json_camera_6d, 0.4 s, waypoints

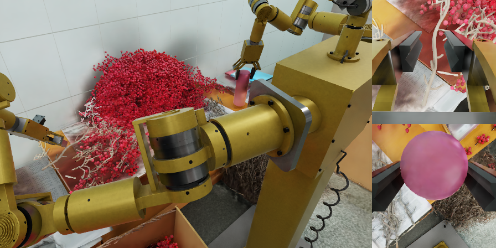R 300 -242 1328, -2 55 84, 100 -3 5, 65. L -431 62 856, 4 28 96, 98 19 -9, 29. Camera 767, 0 -80 -60
{"right": {"position": [0.300, -0.242, 1.328], "rotation": [-0.048, -0.837, 0.545, 0.999, -0.027, 0.047], "gripper": 0.065}, "left": {"position": [-0.431, 0.062, 0.856], "rotation": [0.204, -0.941, 0.271, 0.978, 0.185, -0.095], "gripper": 0.029}}

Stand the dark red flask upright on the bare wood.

{"right": {"position": [0.303, -0.233, 1.335], "rotation": [-0.050, -0.836, 0.546, 0.999, -0.032, 0.042], "gripper": 0.024}, "left": {"position": [-0.431, 0.062, 0.856], "rotation": [0.205, -0.941, 0.271, 0.978, 0.185, -0.095], "gripper": 0.030}}
